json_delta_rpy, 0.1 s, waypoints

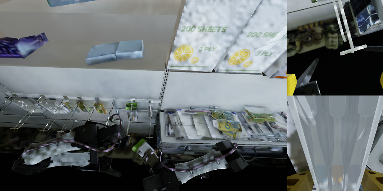R 41 -56 139, 68 31 -66, 63 -71 32, 52. L 107 137 238, 38 -22 -90, -26 -96 13, 94. Camera -99 -8 882, 62 2 -79, 5 -100 1

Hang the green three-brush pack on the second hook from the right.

{"right": {"position": {"x": 0.2, "y": 32.3, "z": -13.1}, "rotation": {"roll": 12.4, "pitch": -4.8, "yaw": -8.3}, "grip": 0.12}, "left": {"position": {"x": -0.1, "y": 0.2, "z": 0.5}}}
